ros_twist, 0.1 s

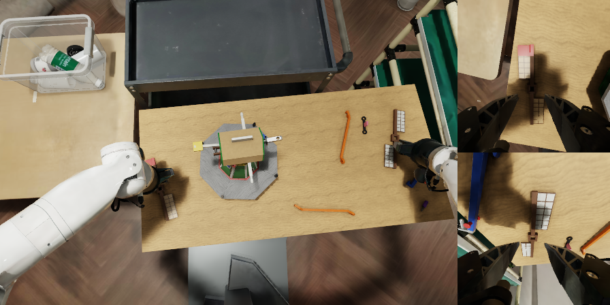R 514 -543 65, 50 -9 -86, 19 98 1, 45. L 411 240 72, 1 0 -100, 26 -97 0, 44. Camera 308 22 861, 24 -1 -97, -4 -100 0

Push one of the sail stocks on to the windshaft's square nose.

right_twist: {linear: {x: 0.000, y: 0.000, z: 0.000}, angular: {x: 0.00, y: 0.00, z: 0.00}}
right_gripper: {position: 0.046}
left_twist: {linear: {x: 0.002, y: -0.002, z: 0.004}, angular: {x: 0.00, y: 0.00, z: 0.00}}
left_gripper: {position: 0.045}
